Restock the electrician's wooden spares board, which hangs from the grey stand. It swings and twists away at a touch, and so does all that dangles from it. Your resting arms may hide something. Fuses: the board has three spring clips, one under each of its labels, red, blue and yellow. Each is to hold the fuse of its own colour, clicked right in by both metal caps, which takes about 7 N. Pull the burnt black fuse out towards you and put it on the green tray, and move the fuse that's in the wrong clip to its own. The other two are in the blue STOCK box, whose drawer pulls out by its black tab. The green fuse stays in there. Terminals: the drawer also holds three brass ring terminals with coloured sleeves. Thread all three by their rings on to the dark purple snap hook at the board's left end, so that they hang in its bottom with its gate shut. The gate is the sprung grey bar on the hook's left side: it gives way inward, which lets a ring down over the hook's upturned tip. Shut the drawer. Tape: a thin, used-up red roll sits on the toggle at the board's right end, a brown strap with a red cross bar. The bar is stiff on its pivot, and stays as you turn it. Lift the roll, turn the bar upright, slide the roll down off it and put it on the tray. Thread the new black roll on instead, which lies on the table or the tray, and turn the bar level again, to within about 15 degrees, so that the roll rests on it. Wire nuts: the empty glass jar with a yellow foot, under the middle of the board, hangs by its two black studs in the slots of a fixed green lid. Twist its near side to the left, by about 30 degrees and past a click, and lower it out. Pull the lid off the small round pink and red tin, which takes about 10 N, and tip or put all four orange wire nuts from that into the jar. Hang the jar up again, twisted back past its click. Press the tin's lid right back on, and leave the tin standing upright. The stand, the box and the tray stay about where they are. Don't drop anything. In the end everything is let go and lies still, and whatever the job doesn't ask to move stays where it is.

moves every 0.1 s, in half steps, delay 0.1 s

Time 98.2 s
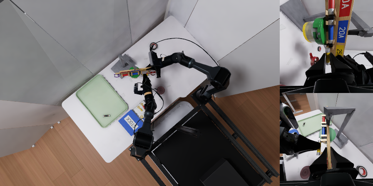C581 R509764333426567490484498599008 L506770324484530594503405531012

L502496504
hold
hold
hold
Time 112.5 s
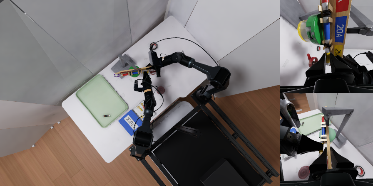C581 R509764334426567491484496599008 L506769328486530594505405531012

R501502493 L488498484503492497490
R500502494 L490498484503492497490
L490498484503492500490
R500502500507496501492 L490500484503494500490
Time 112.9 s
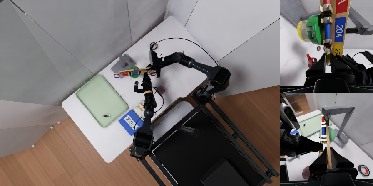C581 R509764332427567488487503599008 L506769326485530594505405531012

R500500503510496501492 L491502489
R499500507511494502492 L490504496500496497490
R499500507511494502492 L490504499
R499500507514494502492 L490504499
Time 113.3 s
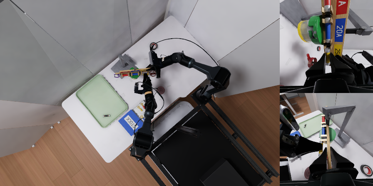C581 R509764332427567488487505599008 L506769325485529594505405530012

R499500510514494502492 L490504499
R499500507513494501492 L490504499
R499500507513494501492 L490504499
R498500509513494503492 L490504499
R498500509513494503492 L490504499
R499500507514494502492 L490504499
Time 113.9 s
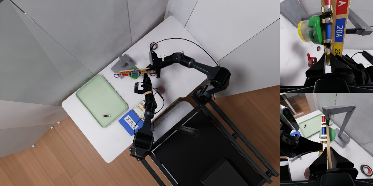C581 R509764332427567488487505599008 L506769325485529594505405530012

R501500508514494502492 L490504499
R498500509513494501492 L490504499
R499500507513494501492 L490504499
R499500507513494501492 L490502499
R499500507513494501492 L490504499
R499500507513494501492 L490502494
R498500509513494501492 L489500488501496498490
R498500509514494502492 L490498484503494497490
R499500510513496503492 L489498485503494497490
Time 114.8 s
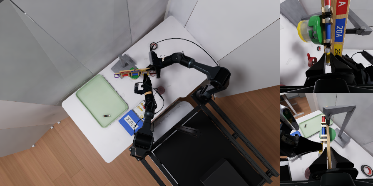C581 R509764331427567487487505599008 L506768324485529594505405530012

R499500513514496502492 L489502491500496497490
R498500514516494503492 L491506495
R498498514517494502492 L490506496
R498498514517494502492 L490504496
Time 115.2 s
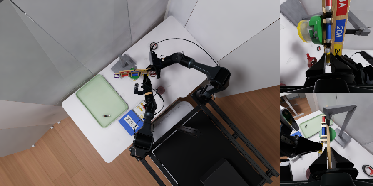C581 R509764331427567486488507599008 L506768324484529594504405530012

R498498514517494502492 L490504496
R498498514517494502492 L490504496
R498498514517494502492 L490504496
R498498514517494502492 L490504496
R498498514517494502492 L490504496
R498498514516494503492 L491504498
R499500513514496502492 L493504496
R499500510511496502492 L498504496
R499500507510496501492 L501504496
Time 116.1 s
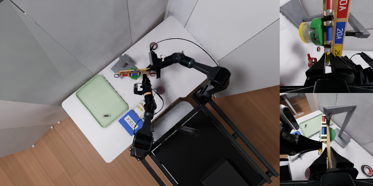C581 R509764331427567487487505599008 L505768324483529594503405530012

R499500507510496501492 L501504496
R499500507510496501492 L501504496
R499500507510496501492 L500504497
R499500507510496501492 L500504497
R499500507510496501492 L503502497
R499500507510496501492 L503502497
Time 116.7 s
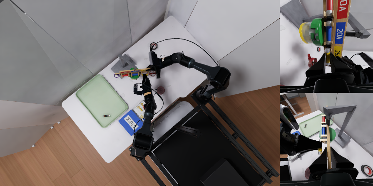C581 R509764331427567487487504599008 L505769324483529594503405530012

R499500507509496502492
R499500504506498502492
L503498500
L504498501
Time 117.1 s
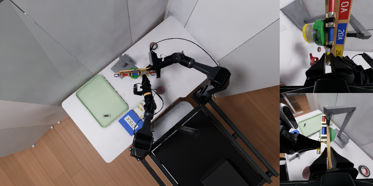C581 R509764332427567489486501599008 L504769323483530594502405531012

L504498501
L504498501
hold
L504498501
hold
L499500510499502504490
L498504520499504507490
L498502527499504507490
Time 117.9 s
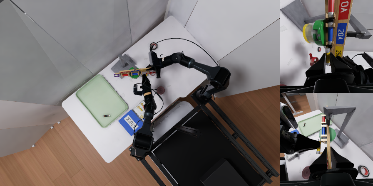C581 R509764332426567489485500599008 L504769324483530594503405531012

L495500533500502506490
L495504536
R501500496 L495506536
R502500494490504499492 L493506529
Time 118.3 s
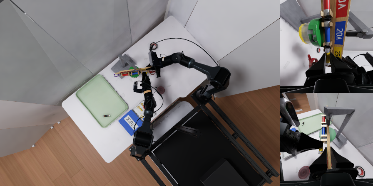C581 R509764334426567491483495598008 L504769328483528594506405530012

R502500494490504499492 L494508519
R501500493489504498492 L495506514
R502500491489504498492 L496504507
R502500491489504498492 L499502502500500497490
R502500491489504498492 L500500497
R502500491489504498492 L501498493501498496490
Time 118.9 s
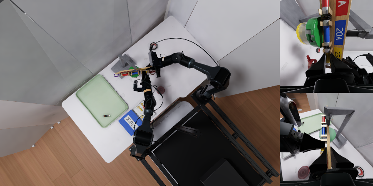C581 R509764334426567491483494598008 L504769329483528594505405530012

R501500493489504498492 L502498494
R501500496493502499492 L500502500
L496504505499500502490
L496504505
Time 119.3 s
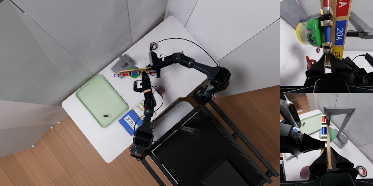C581 R509764333426567490484497599008 L504769328483529594504405530012

L499502504
L499502504
L499502504
L499502504
L499502504
L499502504
L499502504
L499502504
L499502504
L500502503
L499502504
L499502504
L503498484501500498514
L506494463501498498510
L508496443498502511506
R499500507509498502492 L502492430495504524500
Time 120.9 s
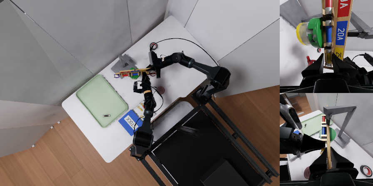C581 R509764331427567487487504599008 L504769324483529594507405531022

R499500510511498502492 L492498445492506536500
R498498509510498501492 L480500462492506543500
R499500507510498501492 L480502474492506546500
R499498507510498501492 L480502480492506546500
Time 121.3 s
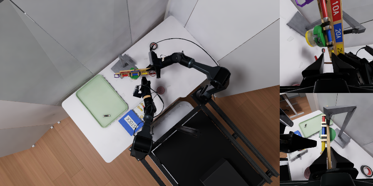C581 R509764331427567487486504599008 L503770318481531593526410535022

R499498507510498501492 L482510484489508546500
R499498507510498501492 L482518487487508545500
R499498507510498501492 L481518489487508545500
R499498507510498501492 L481516489486508546500
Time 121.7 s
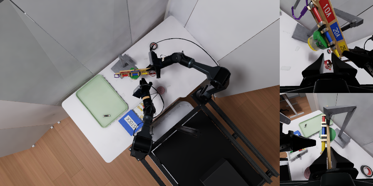C581 R509764331427567487486504599008 L501772317478532592554425539022

R499498507509498502492 L484514488488510548500
R499500504507498501492 L485512490489512549500
L485512490489510549500
L485512490489510549500
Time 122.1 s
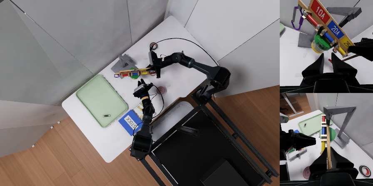C581 R509764332427567488486502599008 L498774316476533591574446539022

L486510488489510549500
L485512490490510547500
L485512490489510546500
L484510488489510546500
